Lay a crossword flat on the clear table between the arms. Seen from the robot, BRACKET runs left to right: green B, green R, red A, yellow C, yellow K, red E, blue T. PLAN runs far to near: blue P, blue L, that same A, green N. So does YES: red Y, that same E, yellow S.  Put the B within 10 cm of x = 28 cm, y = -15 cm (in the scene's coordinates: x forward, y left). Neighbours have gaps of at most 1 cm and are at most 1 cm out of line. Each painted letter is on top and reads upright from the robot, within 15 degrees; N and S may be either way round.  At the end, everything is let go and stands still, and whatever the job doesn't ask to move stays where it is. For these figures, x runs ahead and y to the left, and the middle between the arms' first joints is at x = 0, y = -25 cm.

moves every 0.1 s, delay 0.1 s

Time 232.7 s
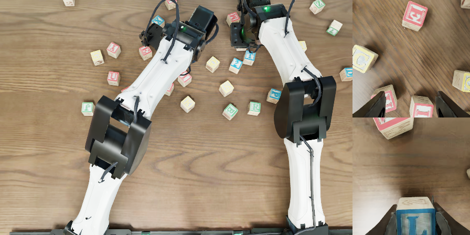C571 R553721386502593536600496503030 L495707360476591533564489576045

R483456500508500502490 L462498525499497503500
R481466497506501502490 L463499524499497503500
R469473490505500502490 L463500522499496503500
R461474485504500503490 L464501520500497503500
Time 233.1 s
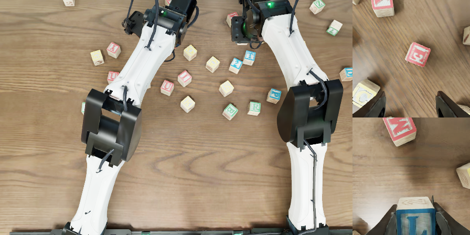C571 R551714385502592539600497503030 L483706369472591532559490580045

R457472484505501503490 L463501519500497503500
R466470491507502503490 L470501513499498502500
R469470490508503503490 L468501513499498502500
R469472487507503503490 L466501513499497502500
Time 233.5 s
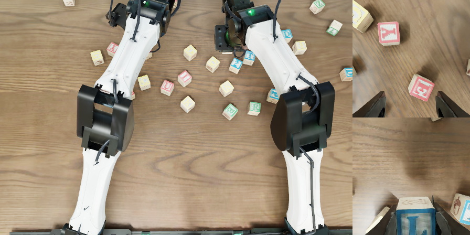C571 R540713377501593536600497505030 L473707374469590531555490583045

R465473482506503504490 L461502514499497503500
R470474489507502504490 L468503511499498502500
R471474487507502504490 L472505508499498502500
R472475483507503504490 L475507506499498502500
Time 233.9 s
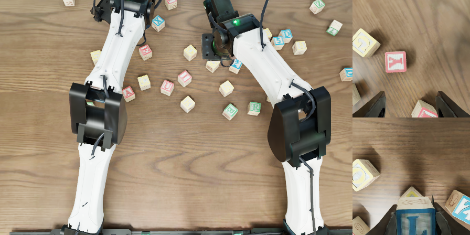C571 R531712369500593536600498504030 L463707378467590529551491586045

R468475477506503504490 L474508507499497502500
R473475486507502504490 L478507506
R474475485507502504490 L484511504
R476478481507503504490 L491515501497500501500
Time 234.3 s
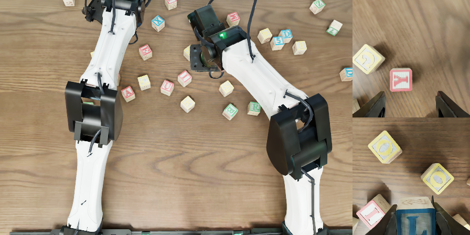C571 R523711361499593536600499504030 L457709380465589528548491588045

R472478474506503504490 L494523498495501501500
R476477484506502504490 L494521496494501501500
R478477484507503505490 L495514497496501501500
R480480480506503505490 L495507498497501501500
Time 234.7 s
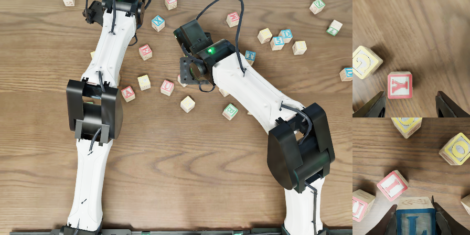C571 R516711351499593537600500504030 L457713381464589527547493588045

R477481472506503505490 L495505498
R473480469506502505490 L495505498
R475480468506503505490 L495503498
R479481470506503505490 L495503498
